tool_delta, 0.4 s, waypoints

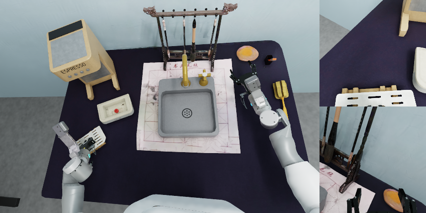R 252 732 432, -23 8 97, 90 -36 25, 72. L -492 818 138, -37 77 53, 82 0 57, 13. Camera 860, -15 93 34, 99 16 0

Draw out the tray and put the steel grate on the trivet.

L489486518501500500497
